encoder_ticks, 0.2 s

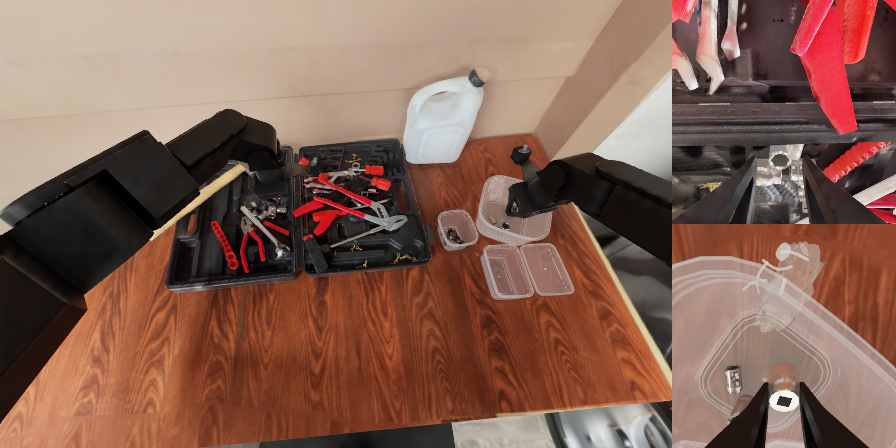R joints -34 43 55 -65 -58 -1 57, 570 -358 35, 17 5 -98, 26 -97 0, 23. L joints 49 -19 -60 47 25 -58 -58, 607 174 49, 0 -1 -100, -100 -10 0, 35. Torso joints 13. Base. Camera 214 21 617, 49 3 -87, 0 -100 -4
1664,2538,2671,1305,1383,2037,2696,23,2608,1827,1369,2585,2334,1392,1386,35,13,0,0,2048

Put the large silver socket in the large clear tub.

1664,2538,2671,1305,1383,2037,2696,13,2608,1830,1366,2578,2327,1393,1396,35,13,0,0,2048
